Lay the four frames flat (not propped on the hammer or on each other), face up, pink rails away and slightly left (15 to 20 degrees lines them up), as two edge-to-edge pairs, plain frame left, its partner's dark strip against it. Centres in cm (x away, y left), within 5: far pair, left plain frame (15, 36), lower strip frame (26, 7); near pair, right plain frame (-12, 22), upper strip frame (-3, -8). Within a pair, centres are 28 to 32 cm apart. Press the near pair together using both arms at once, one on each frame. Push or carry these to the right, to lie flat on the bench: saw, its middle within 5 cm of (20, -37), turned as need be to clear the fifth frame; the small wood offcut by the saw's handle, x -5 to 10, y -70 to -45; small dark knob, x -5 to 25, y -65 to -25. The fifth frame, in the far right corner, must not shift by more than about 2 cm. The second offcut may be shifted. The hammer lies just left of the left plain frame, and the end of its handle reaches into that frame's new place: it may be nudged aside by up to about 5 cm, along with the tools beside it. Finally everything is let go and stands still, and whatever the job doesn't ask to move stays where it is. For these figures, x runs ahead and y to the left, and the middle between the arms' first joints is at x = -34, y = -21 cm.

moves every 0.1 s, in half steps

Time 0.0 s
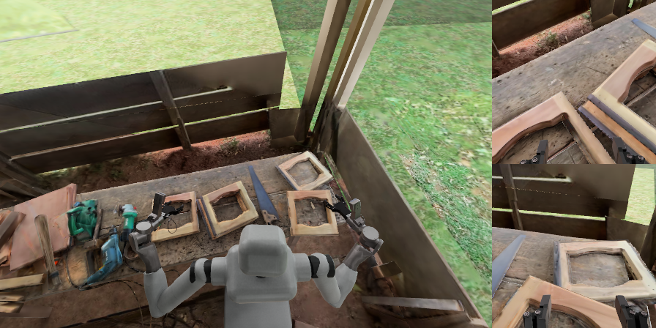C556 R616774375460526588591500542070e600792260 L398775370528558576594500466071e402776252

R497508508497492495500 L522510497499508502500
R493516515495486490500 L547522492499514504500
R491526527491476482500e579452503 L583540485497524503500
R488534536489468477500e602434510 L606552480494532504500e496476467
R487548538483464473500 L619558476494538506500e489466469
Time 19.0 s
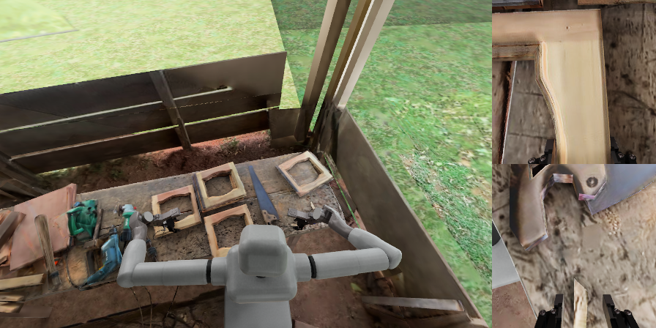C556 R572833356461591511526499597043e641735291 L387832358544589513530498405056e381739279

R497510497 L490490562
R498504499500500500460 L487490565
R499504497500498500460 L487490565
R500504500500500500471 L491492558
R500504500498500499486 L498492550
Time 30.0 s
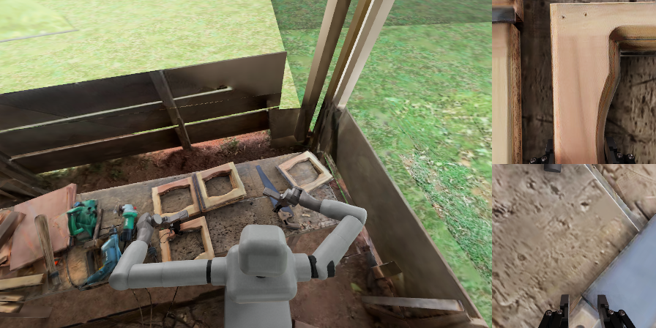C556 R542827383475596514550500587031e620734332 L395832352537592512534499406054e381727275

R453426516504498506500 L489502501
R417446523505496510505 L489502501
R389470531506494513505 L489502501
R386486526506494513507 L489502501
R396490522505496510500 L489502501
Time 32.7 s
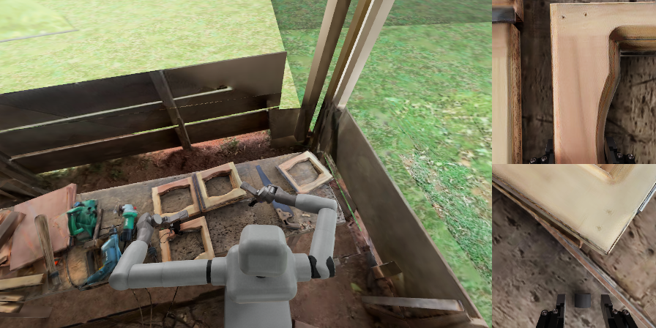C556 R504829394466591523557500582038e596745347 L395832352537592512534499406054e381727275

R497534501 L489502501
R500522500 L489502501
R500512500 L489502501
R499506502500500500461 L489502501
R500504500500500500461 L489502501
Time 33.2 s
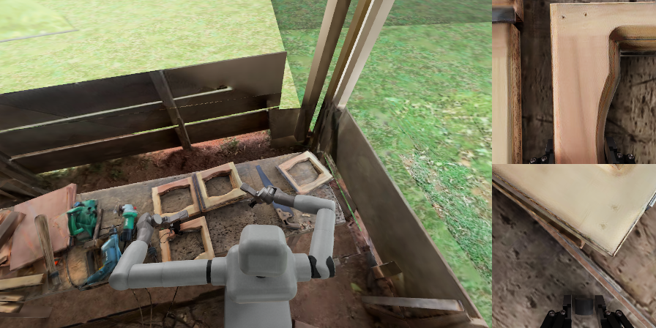C556 R503833395466591523557501582022e594747347 L395832352537592512534499406054e381727275

R500504500500500500475 L489502501
R500504500500500500481 L489502501
R500502500500500500481 L489502501
R501502498501498498481 L489502501
R503490499 L489502501
R503476499 L489502501
R501466503 L489502501
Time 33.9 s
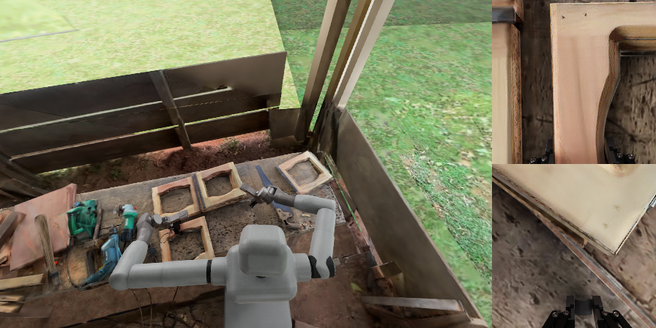C556 R503831394467592522557501582019e595746347 L395832352537592512534499406054e381727275

R500462506 L489502501
R501476504 L489502501
R501488504 L489502501
L489502501
L489502501
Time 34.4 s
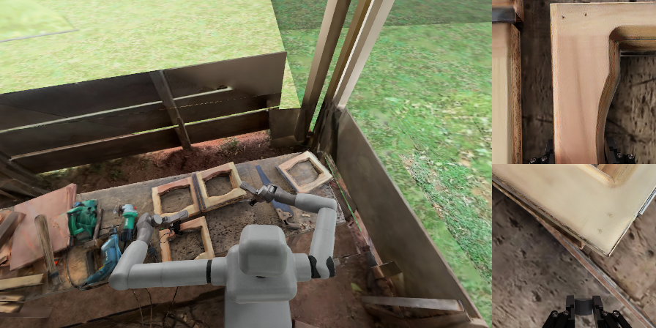C556 R503827394467591523557500582019e596744347 L395832352537592512534499406054e381727275

L489502501
L489502501
L489502501
L489502501
L489502501
L489502501
L489502501
L489502501
L489502501
R515502492 L489502501
R532502485 L489502501
R558502477 L489502501
R573502469 L489502501
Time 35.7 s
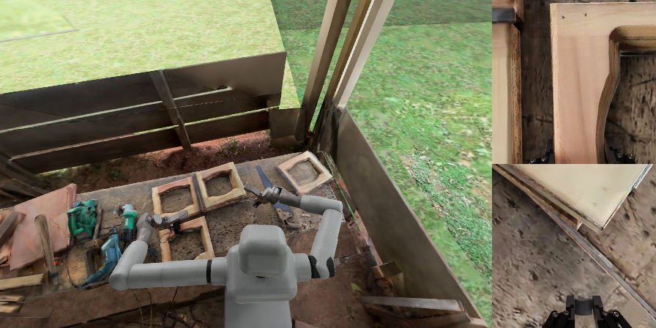C556 R512827391467591523557500582019e603743343 L395832352537592512534499406054e381727275

R586504463 L489502501
R589504460 L489502501
R571512469 L489502501
R554520476 L489502501
R526528485 L489502501
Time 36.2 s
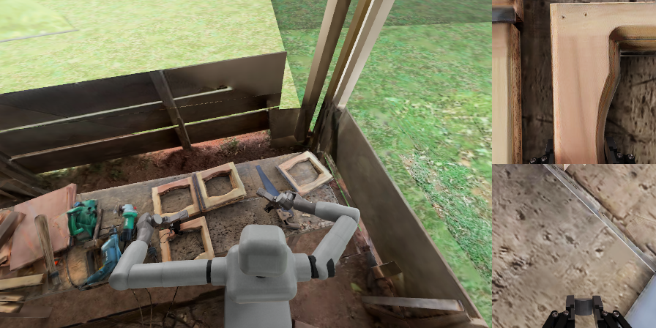C556 R529829384467591524557500582019e617741334 L395832352537592512534499406054e381727275

R509536492 L489502501
R499522496499500502516e499520496 L489502501
R499506496500500500516e502514494 L489502501
R501500496500500500513 L489502501
R499502496 L489502501
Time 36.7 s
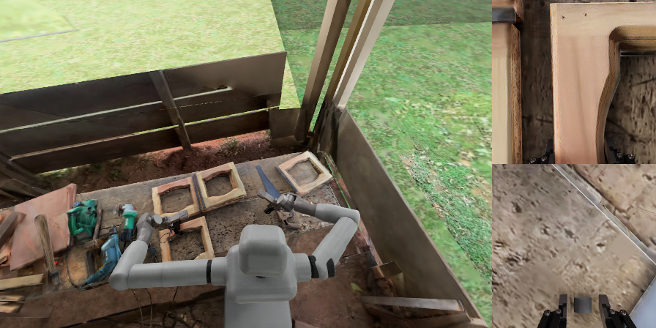C556 R529832383467591524557500582034e618744333 L395832352537592512534499406054e381727275

R501504498 L489502501
R499504497 L489502501
R499504497 L489502501
R499504497 L489502501
R499504497 L489502501
R499504497 L489502501
L489502501
L489502501
L489502501
L489502501
L489502501
R500476500 L489502501
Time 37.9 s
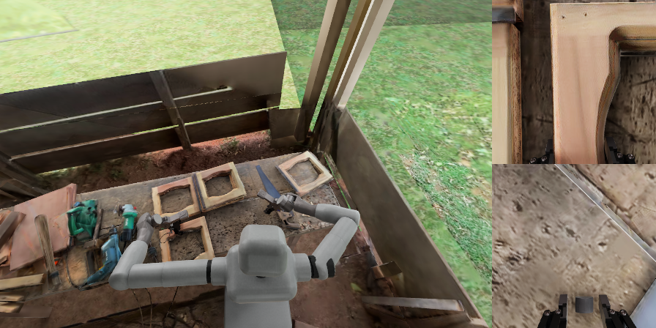C556 R529832382467591523557500582034e618743333 L395832352537592512534499406054e381727275

R502454501 L489502501
R485418512503494503500 L489502501
R471400518503488503500 L489502501
R432424532508472507509 L489502501
R400458541511458510509 L489502501
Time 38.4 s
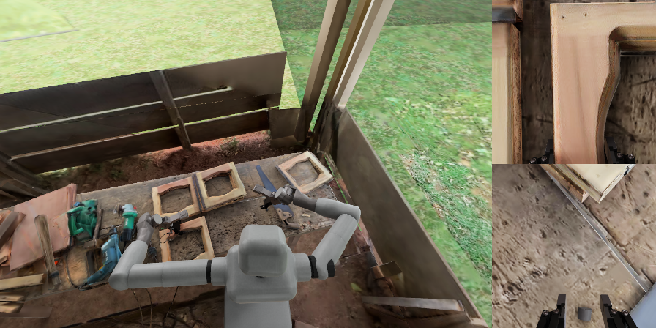C556 R519816386459589520543500590039e615737336 L395832352537592512534499406054e381727275

R396482540510456509512 L489502501
R398486542510456509508 L489502501
R397486544510456509511e417502546 L489502501
R397486544510456509507e408508541 L489502501
R392488540509456511510 L489502501
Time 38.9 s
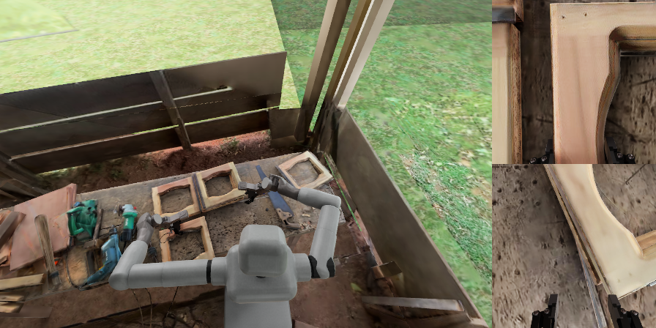C556 R492813395445583506502494600056e594736348 L395832352537592512534499406054e381727275

R394490541510456509507 L489502501
R401490539508458507510 L489502501
R407490539508462507507 L489502501
R429496529506472506507e396526502 L489502501
R448498523505482504500e418526494 L489502501
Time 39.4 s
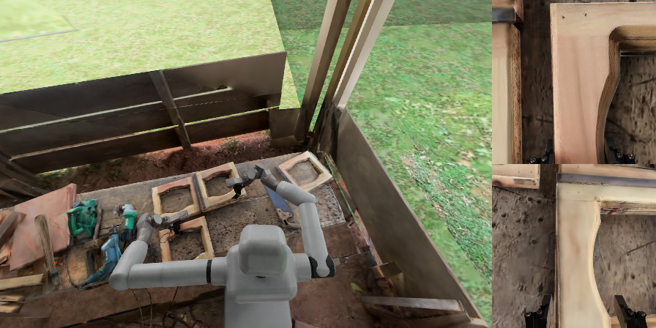C556 R470810403440580491469486594068e567738353 L395832352537592512534499406054e381727275

R471498511501492503500 L489502501
R490498505 L489502501
L489502501
L489502501
L489502501
L489502501
L489502501
L489502501
L489502501
L489502501
L489502501
L489502501
L489502501
R486512491 L489502501
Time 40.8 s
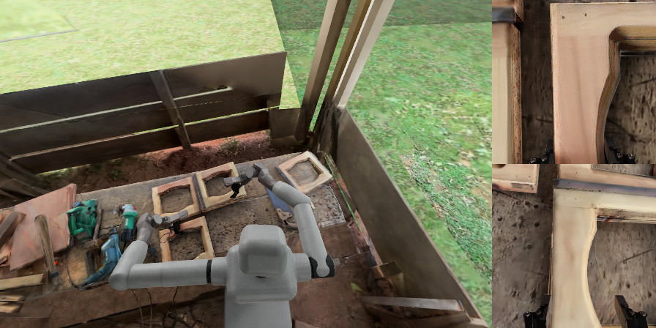C556 R467810404440579491467486593069e561741352 L395832352537592512534499406054e381727275

R473522485 L489502501
R460538474 L489502501
R456548473500498500500 L489502501
R468546477 L489502501
R482540486 L489502501
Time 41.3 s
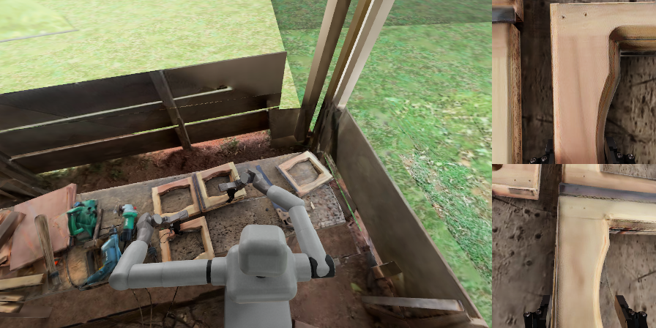C556 R459819400439579490466485593069e555745350 L395832352537592512534499406054e381727275

R491534495 L489502501
R493532496e477526488 L489502501
R493528496e477526488 L489502501
R490524492 L489502501
R494514494 L489502501
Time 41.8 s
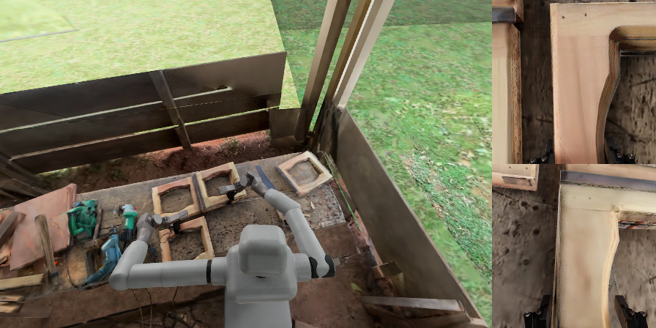C556 R459826399440579490466486593069e551750348 L395832352537592512534499406054e381727275

R495504496 L489502501
R496500499500498500460 L489502501
R496500499500498500460 L489502501
R497502501500500500460 L489502501
R497502501500500500460 L489502501
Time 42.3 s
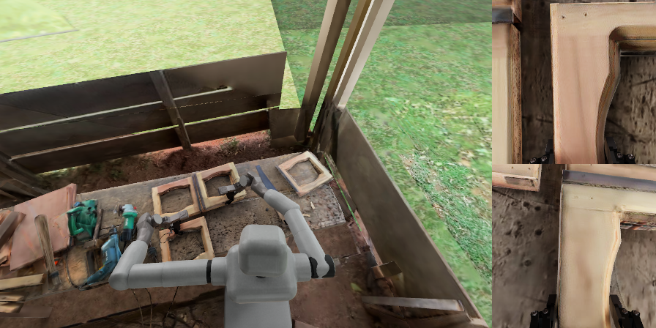C556 R458827399440579489465486593057e550751348 L395832352537592512534499406054e381727275

R497502501500500500460 L489502501
R497502501500502500460 L489502501
R497496501 L489502501
R497490501 L489502501
R501480498 L489502501
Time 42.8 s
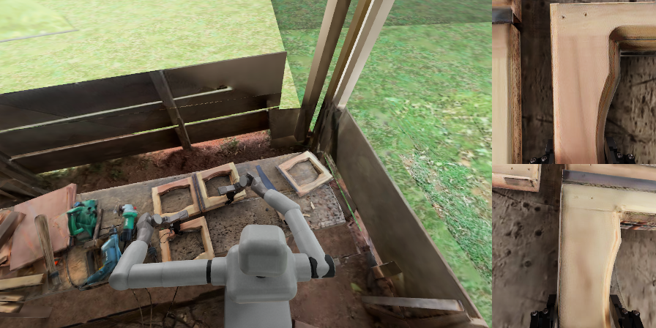C556 R458826398440579489466487593057e551751348 L395832352537592512534499406054e381727275

R503470497504500501490 L489502501
R501462496505498504490 L489502501
R499458497507498504490 L489502501
R496462499505500504490 L489502501
R496468501505500504490 L489502501
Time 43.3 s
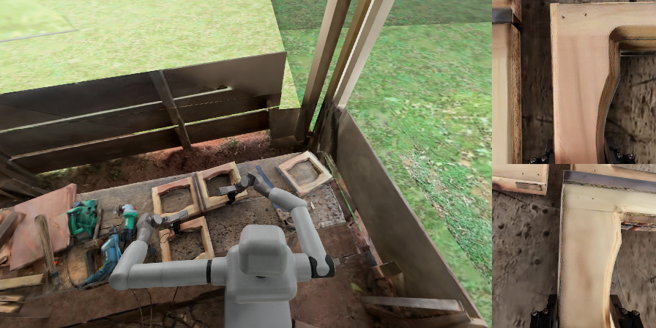C556 R461822396440580491466485593057e559748350 L395832352537592512534499406054e381727275

R493476502 L489502501
R492480504 L489502501
R492482506 L489502501
R492484506 L489502501
R492484506 L489502501
R492484506 L489502501
R492484506 L489502501
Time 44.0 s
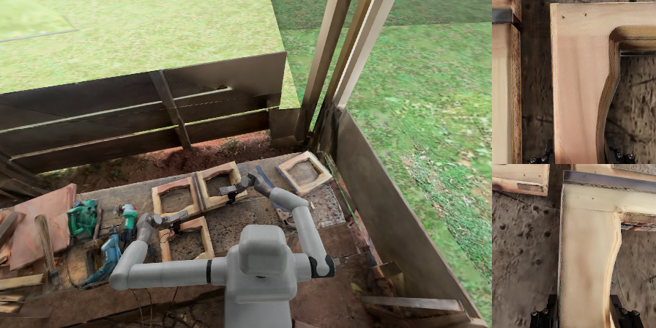C556 R461821396440579492466484593057e560748351 L395832352537592512534499406054e381727275

R492484506 L489502501
R492488504 L489502501
R495492503 L489502501
R496496501 L489502501
R496496501 L489502501
R496496499 L489502501
R498496499 L489502501
L489502501
L489502501
L489502501
R503498491 L489502501
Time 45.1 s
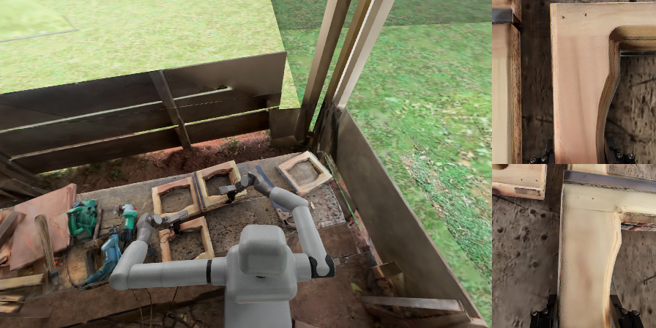C556 R460819396439579492466482592057e562747351 L395832352537592512534499406054e381727275

R509500480 L489502501
R521502463 L489502501
R528502452 L489502501
R536504436 L489502501
R540504425 L489502501
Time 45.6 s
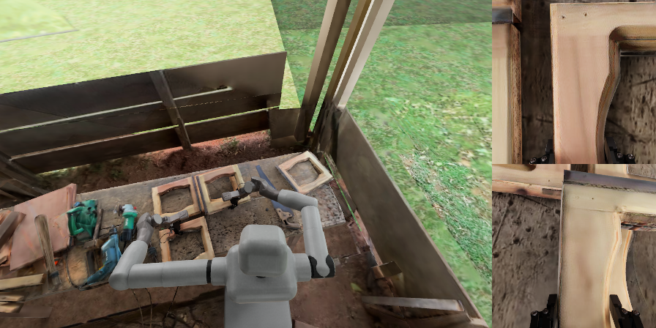C556 R466819385439579493467482593057e575748351 L395832352537592512534499406054e381727275

R545506414e582522483 L489502501
R547508408496500499490e580528476 L489502501
R544508405 L489502501
R544506405 L489502501
R542506404 L489502501
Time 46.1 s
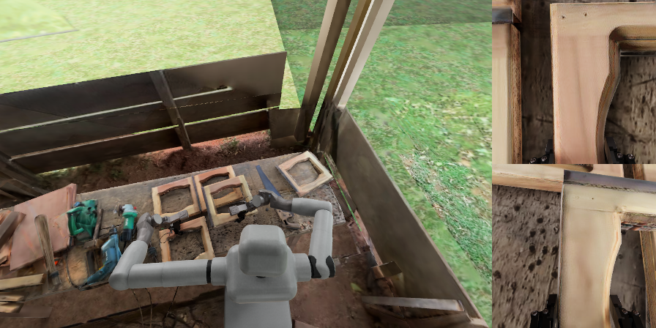C556 R477820363439579493467483593057e593752346 L395832352537592512534499406054e381727275

R543508402 L489502501
R541508402e557528462 L489502501
R541508402e554532459 L489502501
R537506401 L489502501
R535504400 L489502501
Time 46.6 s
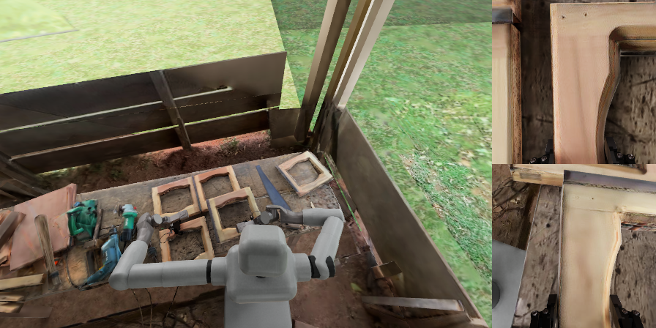C556 R487821340439579493467483593057e607756337 L395832352537592512534499406054e381727275

R536508402 L489502501
R535510406 L489502501
R523528436 L489502501
R513546462496498499490e508530475 L489502501
R506552483494500498490e500532481 L489502501
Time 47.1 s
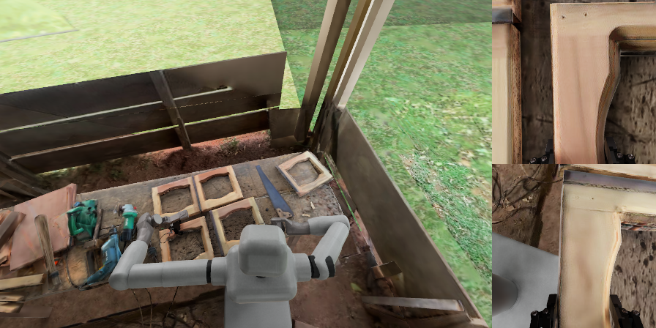C556 R493827326439579491467484593057e612760331 L395832352537592512534499406054e381727275

R501550492494500498490 L489502501
R499536496 L489502501
R499528491 L489502501
R499516491 L489502501
R498508493 L489502501
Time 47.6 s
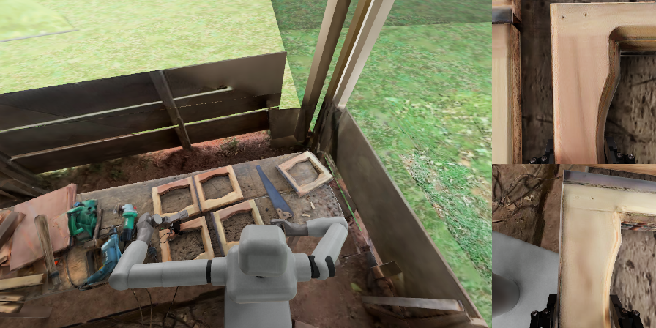C556 R493833326440579491467486593057e612763329 L395832352537592512534499406054e381727275

R501504492 L489502501
R501504492 L489502501
R501504492 L489502501
R501504492 L489502501
R501504492 L489502501
R501504492 L489502501
R501504492 L489502501
R501504492 L489502501
R500502494 L489502501
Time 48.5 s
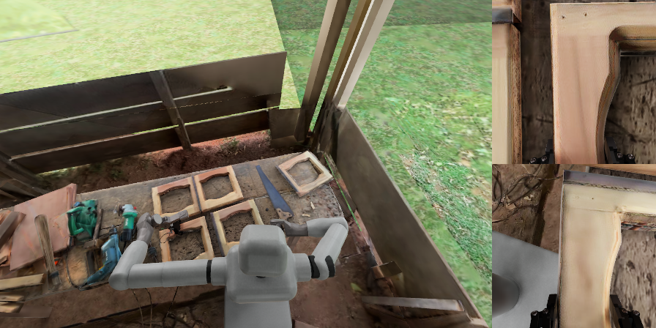C556 R493833326439579491467485593057e612763329 L395832352537592512534499406054e381727275

R500502494 L489502501
R501502496 L489502501
R501502496 L489502501
R501502496 L489502501
R501502496 L489502501
R501502496 L489502501
R501502496 L489502501
R503502497 L489502501
R503502497 L489502501
L489502501
L489502501
L489502501
R497502497498500499505 L495502503501498503505
R491502497 L501502504
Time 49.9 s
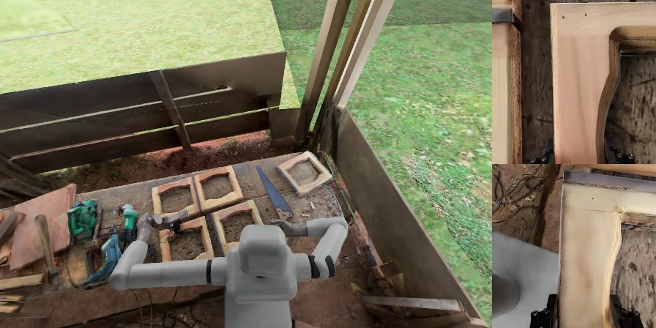C556 R492833325440579490466486593057e611764329 L395832352536592513534499406054e381727275

R485502495 L506502506
R483502494 L514502509
R484502497 L520502509
R485502499 L524502510
R489500501 L522502509
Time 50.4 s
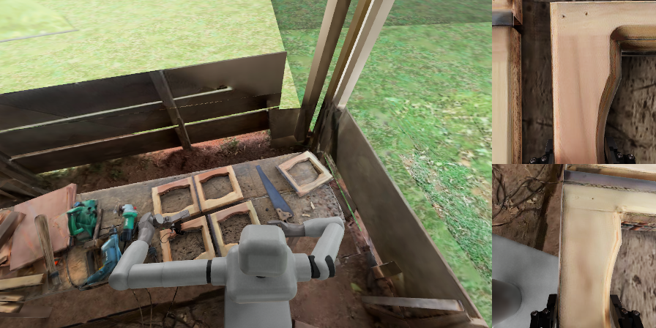C556 R489833323440579489466486593057e608765331 L396833353535593513536500407054e381727275

R500500500 L500500500
R500500500 L500500500500500500500
L494500498
L496500501
L496500501
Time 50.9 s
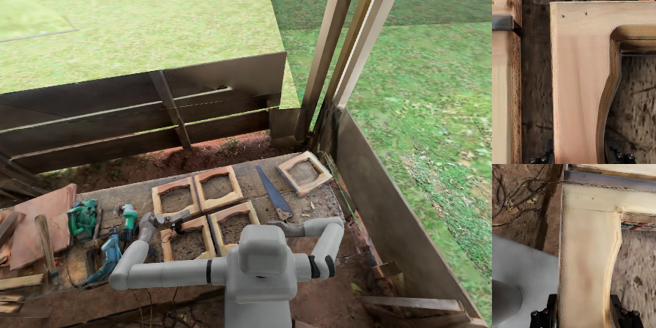C556 R489833322440579489466487593057e608766331 L397833353535593513535500406054e381727275

hold
R496500501 L498496499
R492500499 L498492499
R490500499 L501492503
R491500501 L504494506
R491500501 L506494506
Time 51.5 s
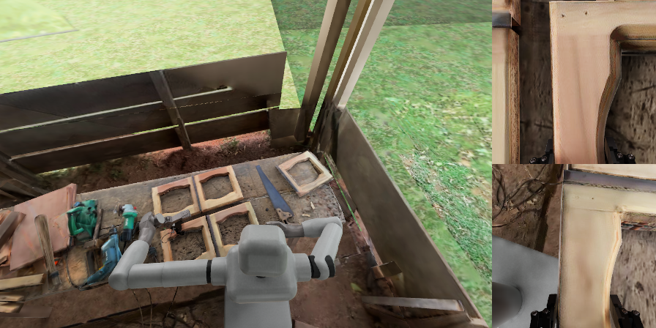C556 R487833322440579489466487593057e606767331 L397833353534593512536499407054e381726275

R493500502 L510494508
R493500502 L512494508
R495500503 L511494510
R493500502 L513494511
R491500501 L517494512
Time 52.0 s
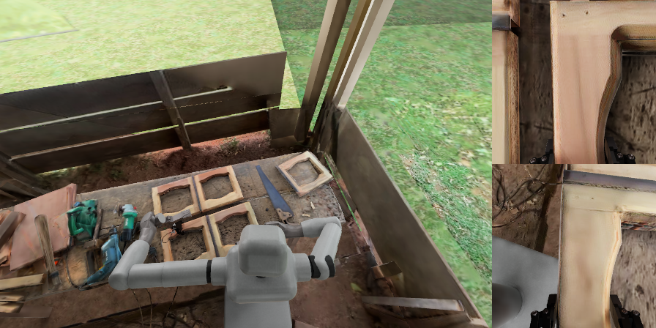C556 R486833321440579490466487593057e605767331 L397832353533594512536499407054e381727275

R491500501 L519494513
R489500501 L522494511
R491500501 L522494511
R494498500 L520494511
R494498500 L520494511504502495500
R494498500 L520496511504502495500
R494498500 L520498511
R494498500 L520500509
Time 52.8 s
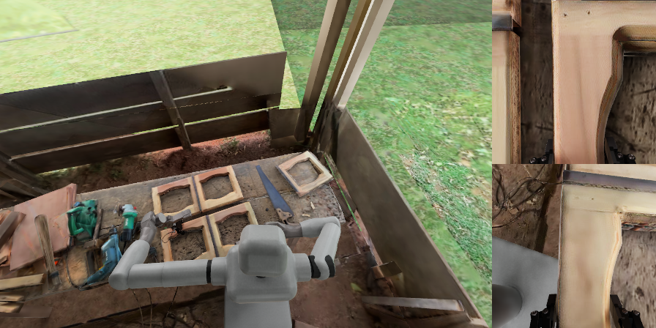C556 R485833321440580490466487593057e605768332 L398833353532594512536499407054e381727275

R496498501 L520498509
R496498501 L520498509
R496498501 L520498509
R496498501 L520498509
R496498501 L520498509
R496498501 L520498509
R496498501 L520498509
R496498501 L520498509
R496498501 L520498509
R496498501 L520498509
R496498501 L520498509
R496498501 L520498509
R496498501 L520498509
R497498501499498502514 L509498505502502494514
R499498502499498502513 L496498501502502494511
R503500505500500500509 L488498498500500500507
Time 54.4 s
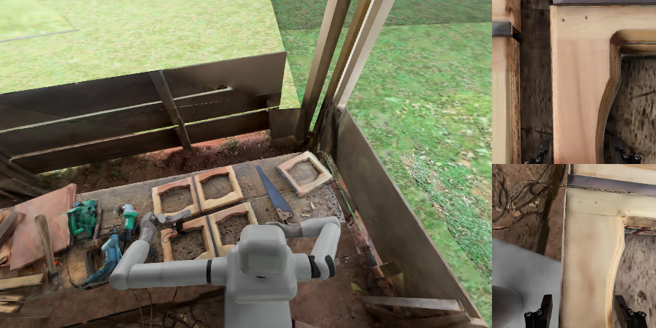C556 R485833320440579488465487593068e605767332 L398833353535593512535499406064e381727275

R501502509 L492498499
R501478509 L499474502
R501454509 L499450502
R511424523 L481422506
R524410535 L466408506
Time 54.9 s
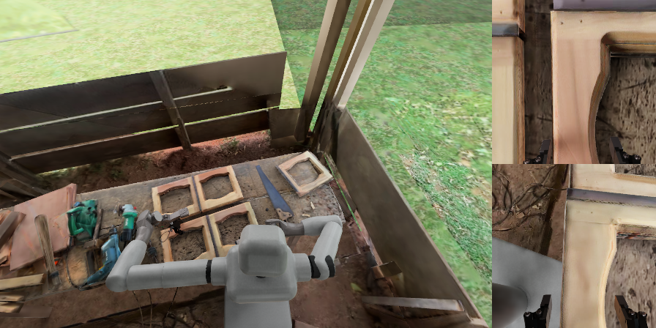C556 R487823321440579487465489593069e607764332 L396823352535593511535498407064e381722273

R540412557506502502500 L441408508
R551418568506502502500e556448485 L423416508
R547438562504504499500e546460482 L432434507
R532454549 L451450507e504476499
R517476527 L475472506e503480503
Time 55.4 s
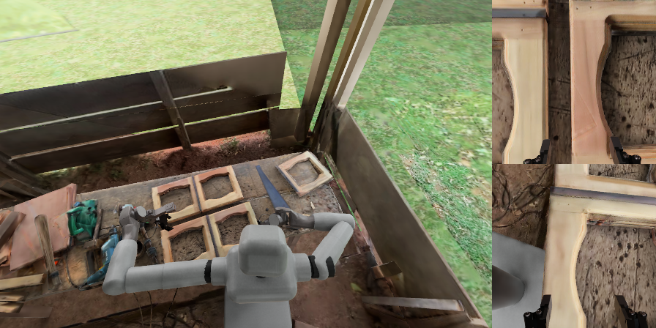C556 R497808331440579488465488593069e616754330 L383807353535593512536499407064e382716271

R505490516 L487490500
R502496507
R502496507 L499496502
R502496507 L501496503
R499496508 L501496503
R499496508 L499496504
R500498506 L499496504
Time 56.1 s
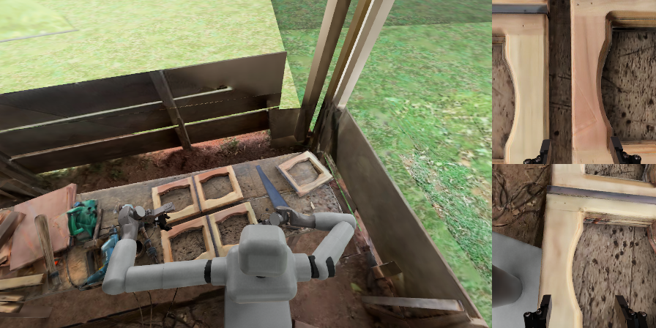C556 R497807332440579489466487593069e617753330 L382806352534593512536499407064e383715271

R501498504 L499496502
R501498504
R501500504
R501500504 L501496503
R501500504 L501496503
R501500504 L499498502
R501500504 L499498504
L499498504
L499498504
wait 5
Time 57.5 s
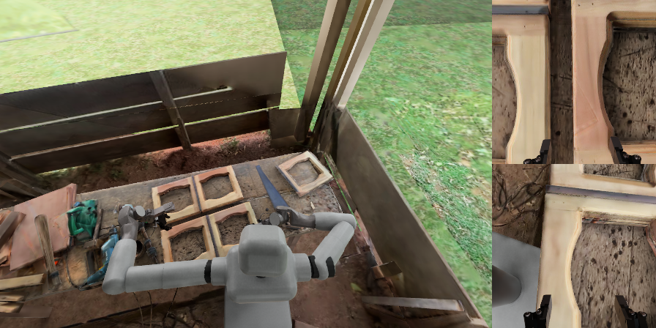C556 R497807333440579489466487593069e617753330 L382806353534593512536499407064e383715271

hold
hold
hold
hold
hold
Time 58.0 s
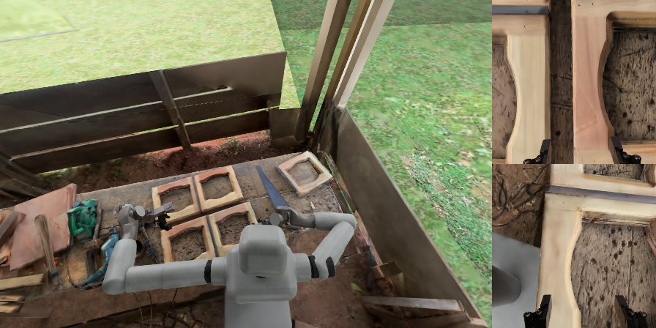C556 R497807333440579489466487593069e617753330 L382806353534593512536499407064e383715271

hold
hold
hold
hold
hold
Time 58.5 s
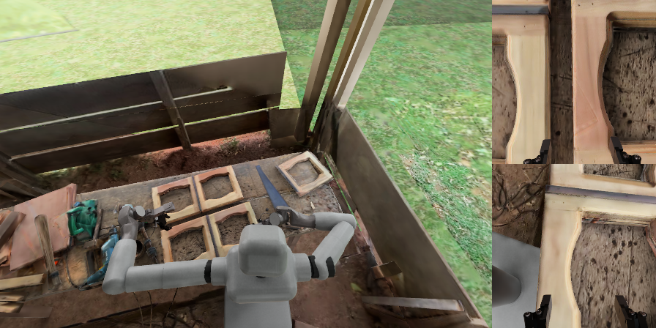C556 R497807333440579489466487593069e617753330 L382806353534593512536499407064e383715271

done
